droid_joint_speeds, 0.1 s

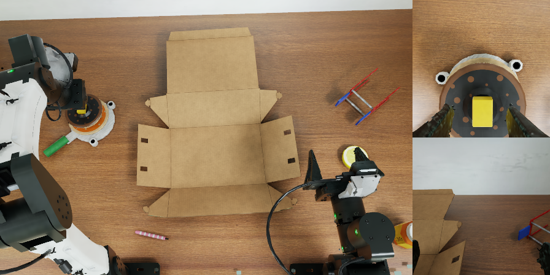R joints 3 1 2 -4 -1 3, 242 -232 183, 100 7 -5, 7 -100 -4, 94. L joints 17 106 86 -48 5 16, 417 363 123, 37 1 -93, 2 -100 -1, 45. Camera 17 12 867, 36 3 -93, 0 -100 -3

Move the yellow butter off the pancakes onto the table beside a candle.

[0.00, 0.00, 0.00, 0.00, 0.00, 0.00, 0.00, -0.01, -0.02, -0.03, 0.03, -0.02, -0.02, 0.53]
